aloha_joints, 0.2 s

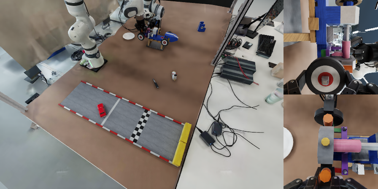R joints 12 7 49 -142 12 159 -48, 239 -49 146, -3 28 -96, 99 13 0, 23. L joints -11 36 -22 -152 -121 99 100, 228 81 110, 3 -100 1, 2 1 100, 76. Camera 846 -1128 869, -28 48 -83, 87 49 -2
[-0.184, 0.627, -0.392, -2.650, -2.115, 1.720, 1.748, 0.87, 0.206, 0.119, 0.850, -2.476, 0.214, 2.774, -0.841, 0.27]

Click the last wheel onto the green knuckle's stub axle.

[-0.186, 0.605, -0.395, -2.656, -2.115, 1.738, 1.743, 1.00, 0.205, 0.117, 0.849, -2.476, 0.215, 2.775, -0.842, 0.46]
